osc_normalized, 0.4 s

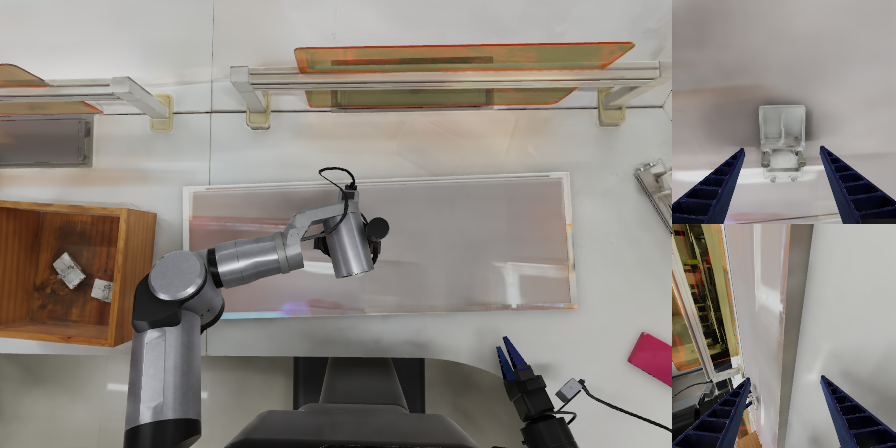R 89 -335 66, 85 18 -50, -49 -10 -86, 71. L 309 12 54, 0 -1 -100, -8 -100 1, 77. Camera 304 3 1011, 6 4 -100, 0 -100 -4

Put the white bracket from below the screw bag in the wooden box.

[0.000, 0.000, 0.000, 0.000, 0.000, 0.000, -0.40, -0.001, 0.002, -0.031, -0.001, -0.005, -0.001, 0.31]
